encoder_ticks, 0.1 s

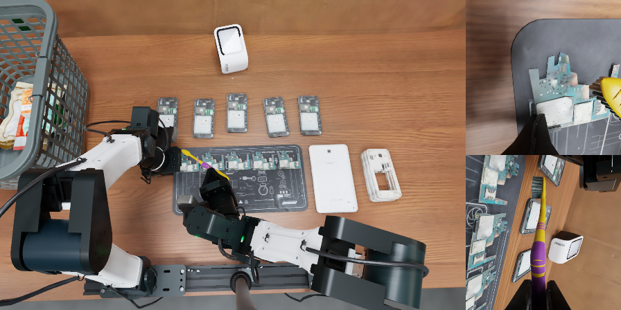R joints 72 105 40 22 50 -64, 250 78 92, 89 23 -40, 35 24 91, 11. L joints -2 102 50 -34 15 -5, 286 185 18, 6 -28 -96, 2 -96 29, 0. Camera 63 32 783, 32 -1 -95, -3 -100 0
2865,3248,2507,2299,2616,1323,11,2021,3208,2612,1662,2224,1987,0

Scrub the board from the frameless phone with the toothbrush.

2828,3210,2473,2314,2512,1252,0,2023,3209,2608,1668,2224,1989,0
